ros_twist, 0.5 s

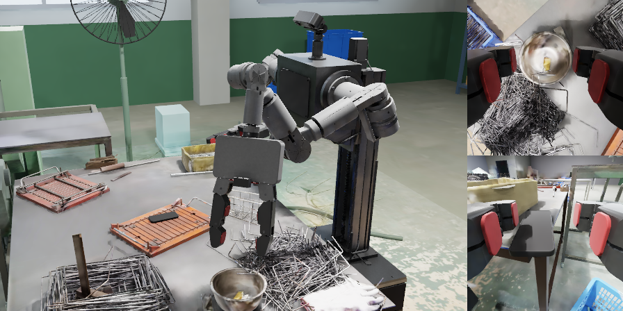R 200 -623 36, 95 26 -14, 26 -96 -2, 106. L 532 588 182, 20 24 -95, 74 -67 -2, 106. Camera 949 1676 859, -32 -88 -34, -94 34 0

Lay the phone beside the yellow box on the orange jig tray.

right_twist: {linear: {x: -0.001, y: 0.012, z: 0.003}, angular: {x: 0.00, y: 0.00, z: 0.00}}
right_gripper: {position: 0.106}
left_twist: {linear: {x: 0.000, y: 0.000, z: 0.000}, angular: {x: 0.00, y: 0.00, z: 0.00}}
left_gripper: {position: 0.106}
